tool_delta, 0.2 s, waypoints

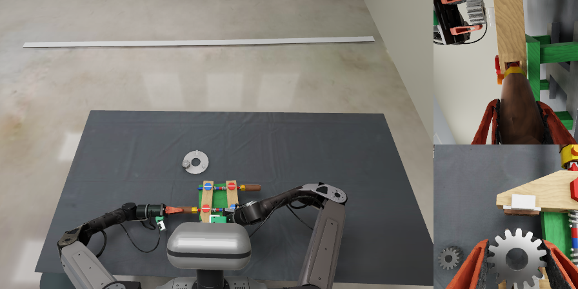R 2 1035 208, -49 87 0, 1 0 100, 43. L -176 1102 294, 100 -1 1, 1 99 13, 29. Camera 1212, -1 87 50, 100 2 0

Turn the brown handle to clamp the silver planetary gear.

R501503502500501500457 L500500500500500500471
